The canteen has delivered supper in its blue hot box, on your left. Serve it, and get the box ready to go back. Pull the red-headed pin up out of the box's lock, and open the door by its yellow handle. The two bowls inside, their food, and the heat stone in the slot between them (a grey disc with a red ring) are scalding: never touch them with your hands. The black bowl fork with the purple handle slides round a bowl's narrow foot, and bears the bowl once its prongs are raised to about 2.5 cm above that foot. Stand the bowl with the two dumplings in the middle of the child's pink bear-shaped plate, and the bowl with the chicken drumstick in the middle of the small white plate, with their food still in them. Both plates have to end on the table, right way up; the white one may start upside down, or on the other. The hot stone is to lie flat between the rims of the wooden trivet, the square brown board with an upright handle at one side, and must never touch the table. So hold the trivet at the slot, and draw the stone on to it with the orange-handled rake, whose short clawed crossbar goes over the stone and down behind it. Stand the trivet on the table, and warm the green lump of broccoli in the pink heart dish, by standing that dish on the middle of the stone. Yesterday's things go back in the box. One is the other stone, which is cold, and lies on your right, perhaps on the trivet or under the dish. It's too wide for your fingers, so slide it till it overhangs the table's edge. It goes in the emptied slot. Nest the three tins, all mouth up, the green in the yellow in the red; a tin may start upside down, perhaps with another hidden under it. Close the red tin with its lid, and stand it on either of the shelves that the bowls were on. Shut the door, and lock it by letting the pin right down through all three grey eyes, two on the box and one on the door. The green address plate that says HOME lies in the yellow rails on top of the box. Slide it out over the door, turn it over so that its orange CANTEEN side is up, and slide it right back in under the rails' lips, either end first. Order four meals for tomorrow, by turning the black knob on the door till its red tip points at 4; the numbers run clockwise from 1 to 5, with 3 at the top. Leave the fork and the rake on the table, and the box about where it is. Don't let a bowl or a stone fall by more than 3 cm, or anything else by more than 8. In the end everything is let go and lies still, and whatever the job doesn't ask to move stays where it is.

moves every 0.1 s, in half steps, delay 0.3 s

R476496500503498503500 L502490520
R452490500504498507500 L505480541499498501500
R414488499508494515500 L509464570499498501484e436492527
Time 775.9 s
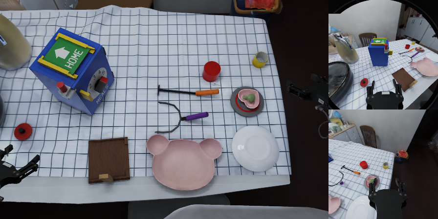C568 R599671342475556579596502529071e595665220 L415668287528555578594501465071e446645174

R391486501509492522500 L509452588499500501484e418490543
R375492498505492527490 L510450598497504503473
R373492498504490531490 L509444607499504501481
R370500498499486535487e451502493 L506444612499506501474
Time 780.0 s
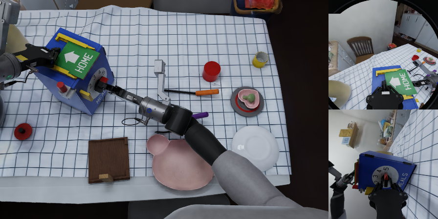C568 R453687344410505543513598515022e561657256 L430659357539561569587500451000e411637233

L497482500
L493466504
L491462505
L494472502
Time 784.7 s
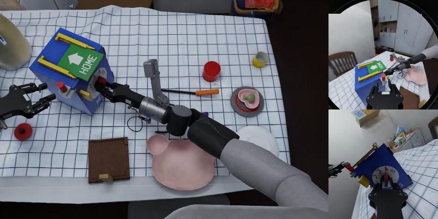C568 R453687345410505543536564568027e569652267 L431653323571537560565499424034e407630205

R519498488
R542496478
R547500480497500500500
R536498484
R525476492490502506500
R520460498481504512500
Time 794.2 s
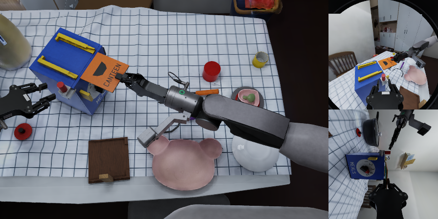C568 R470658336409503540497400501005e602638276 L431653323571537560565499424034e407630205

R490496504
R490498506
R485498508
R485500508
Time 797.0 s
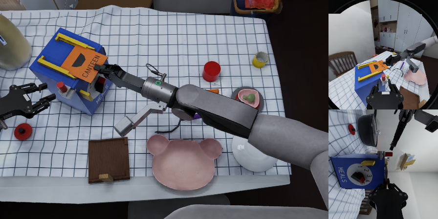C568 R455659343408500540500400500005e585639281 L431653323571537560565499424034e407630205

R491500505
R496502501
hold
hold
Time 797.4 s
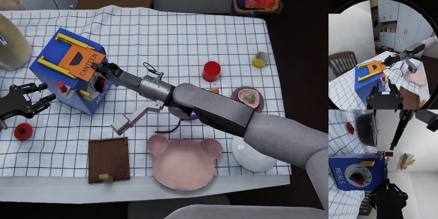C568 R453659344408500540500400500005e582639281 L431653323571537560565499424034e407630205

hold
R500500500499500499514
R500500500499500499507
hold
hold
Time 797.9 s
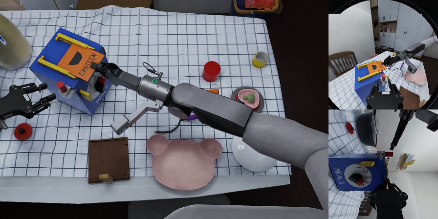C568 R453659345408499540501400500005e582639281 L431653323571537560565499424034e407630205

hold
hold
hold
R523500490
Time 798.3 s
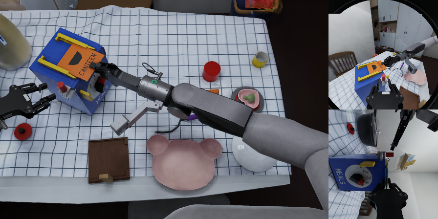C568 R453659344408500540500400500012e583639281 L431653323571537560565499424034e407630205

R547500480
R542500481
R526498485500502500500
R505490490
R493490495500502500500
R492490499
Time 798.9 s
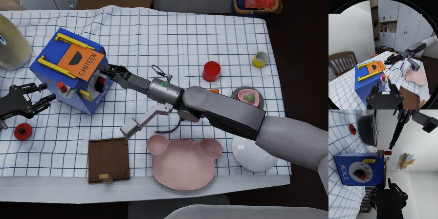C568 R459658342408500540500400500012e589639280 L431653323571537560565499424034e407630205

R493494495
R481498506
R467498514
R459496515
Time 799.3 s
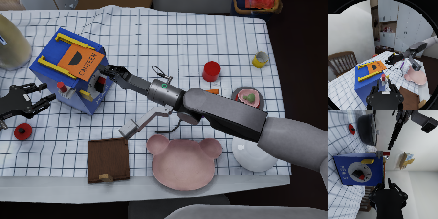C568 R459656341409500541500400500012e590639280 L431653323571537560565499424034e407630205

R461496516
R465498515
R469498514
R474498510
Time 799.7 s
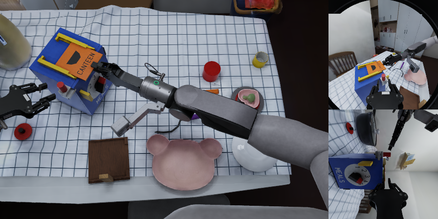C568 R453657344409500541500400500012e584639281 L431653323571537560565499424034e407630205

R478496509
R480498507
R483498507
R490500504
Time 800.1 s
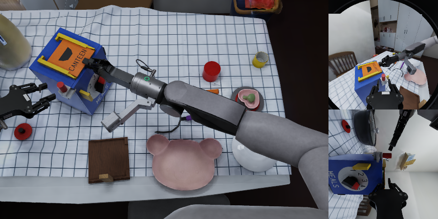C568 R448656346409500541500400500012e577638282 L431653323571537560565499424034e407630205

R496502501
hold
hold
hold
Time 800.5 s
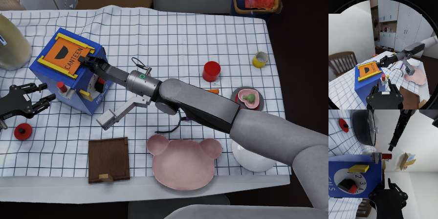C568 R445656347409500541500400500012e575638282 L431653323571537560565499424034e407630205

R523502487
R550502475
R565504471
R567504470499502499500
R549504470498508504507
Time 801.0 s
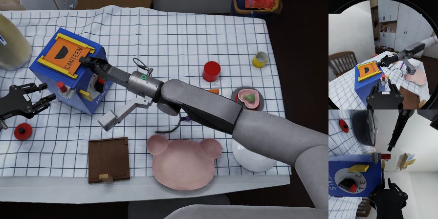C568 R448655346409499541500400500011e578638282 L431653323571537560565499424034e407630205

R531506472498512507507
R520506453498514507527
R519502437498514507524
R501518432497508503527
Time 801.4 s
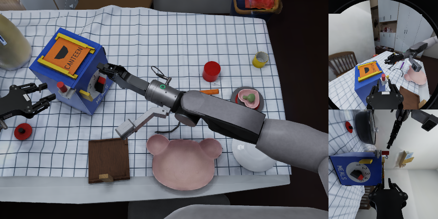C568 R459656341411498545502400500015e590640278 L431653323571537560565499424034e407630205

R491536441499504499516
R477558456499504496510
R465574464499504496500
R469568477499504496500e458532473
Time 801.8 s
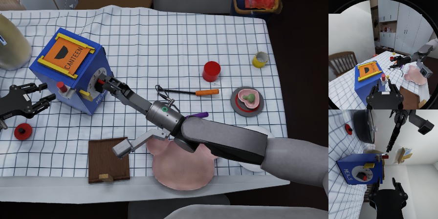C568 R462658331415496553504400500048e593646273 L431653323571537560565499424034e407630205

R475554487499504496500e466526477
R485536495
R489522497
R495512497
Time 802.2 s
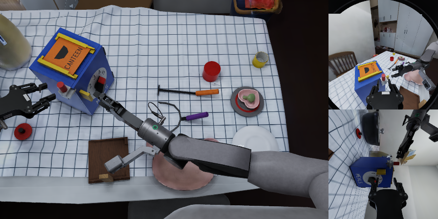C568 R456671325417499556501400499055e587651269 L431653323571537560565499424034e407630205

R497504497
hold
hold
hold
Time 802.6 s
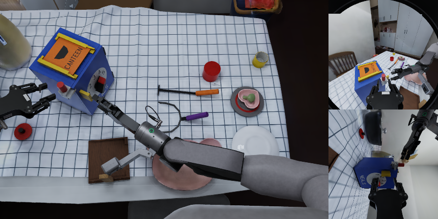C568 R455675325418500557500400500055e584652267 L431653323571537560565499424034e407630205

R483500507 L512508511
R468500518 L524514521
R465494523500502500496 L530514524501500501495
R467492524 L527512521501500501495e489488515
R475496517 L522508515501502501494e488482511
R484496515 L515510511500502500495
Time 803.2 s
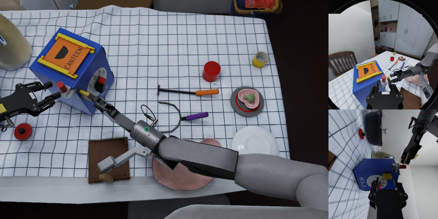C568 R451675327418500557500400500054e580652268 L434655325571537560565499424034e407630206

R492496509500500500495 L507504507500500500494
R497496505501500501495 L500500503500500500494
R500498503501500501494 L499498501500500500494
R500498503500500500494 L500498500500500500494
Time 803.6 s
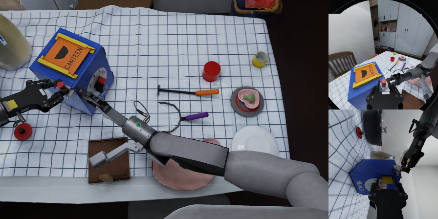C568 R446675329418500557500400500051e574652268 L438657328571537560565500424028e405629209

R500498503500500500494 L500500500500500500494
R501498501500500500494 L500498500500500500494
R501498501500500500494 L500498500500500500494
R501500501500500500494 L500500500500500500494
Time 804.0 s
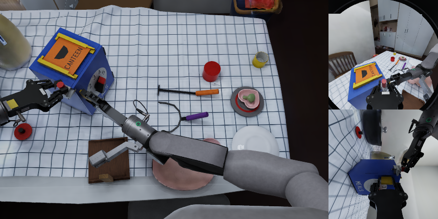C568 R446675330418500557500400500043e574652269 L438657329571537560565500424021e405629209

R501500501500500500495 L500500500500500500495
R501500501500500500495 L500500500500500500495
R501500501500500500507 L500500500500500500507
hold
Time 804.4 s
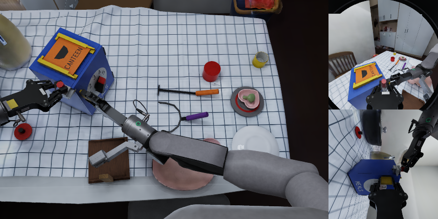C568 R446674330418499557500400500040e574652269 L438657329571537560565500424018e405629209

hold
hold
L500484500
L500468500
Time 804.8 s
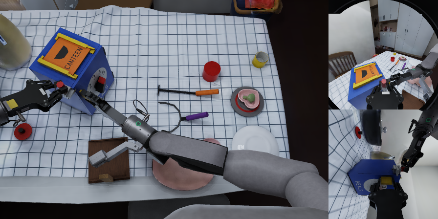C568 R446674330418499557501400500040e574652269 L438657329571537560565500424018e405629209

L501462501
L500466500
L500474500
L500480500
L501490499e493486498
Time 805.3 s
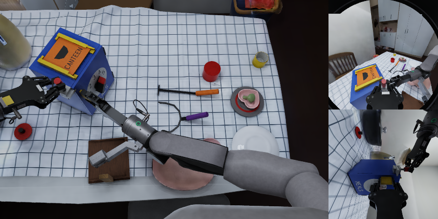C568 R446674330418499557501400500040e574652269 L437652329570538560565499424018e405627209

L501496499e493486498
R524500497
R550500493
R568500498
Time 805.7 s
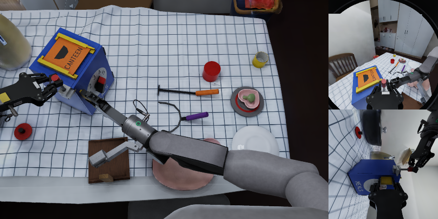C568 R446674330418499557501400500040e575652269 L438648329571537560565499424018e404626208

R574500502
R576500510
R576500516
R572500527 Le494488500
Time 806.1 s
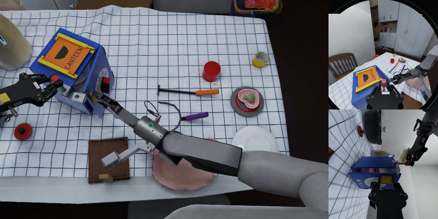C568 R456674329417500556500400500040e584651268 L438648329571538560565499424018e403625208

R569500532 Le494486500
R566500541
R562500549
R556500557
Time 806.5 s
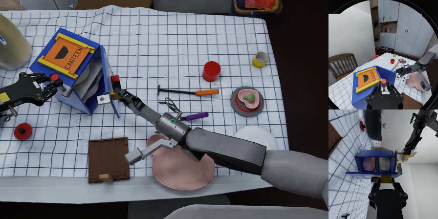C568 R470675332417499556501400500040e596649267 L438648329571537560565500424018e403624208

R553500563
R542500559 L500512500
R532500554 L500524500
R519500539 L499532501
